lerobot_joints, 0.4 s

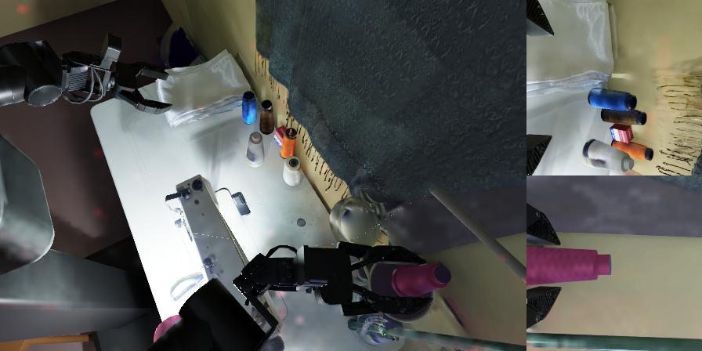R joints 15 -21 11 -108 -15 -7 -45, 476 -364 366, 87 -49 0, -49 -87 0, 48. L joints 42 7 22 -107 3 2 -31, 275 339 152, 80 -21 -57, -27 -96 -3, 103. Camera 243 -290 862, 19 36 -92, 89 -46 0
{"right_j1.pos": 15.2, "right_j2.pos": -21.2, "right_j3.pos": 11.1, "right_j4.pos": -108.5, "right_j5.pos": -14.9, "right_j6.pos": -7.0, "right_j7.pos": -45.4, "right_grip.pos": 46, "left_j1.pos": 41.6, "left_j2.pos": 7.4, "left_j3.pos": 21.5, "left_j4.pos": -106.8, "left_j5.pos": 2.6, "left_j6.pos": 2.1, "left_j7.pos": -30.8, "left_grip.pos": 100}

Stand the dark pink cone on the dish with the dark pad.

{"right_j1.pos": 14.7, "right_j2.pos": -20.9, "right_j3.pos": 11.5, "right_j4.pos": -105.3, "right_j5.pos": -14.8, "right_j6.pos": -9.6, "right_j7.pos": -45.1, "right_grip.pos": 2, "left_j1.pos": 41.6, "left_j2.pos": 7.4, "left_j3.pos": 21.5, "left_j4.pos": -106.8, "left_j5.pos": 2.6, "left_j6.pos": 2.1, "left_j7.pos": -30.8, "left_grip.pos": 100}
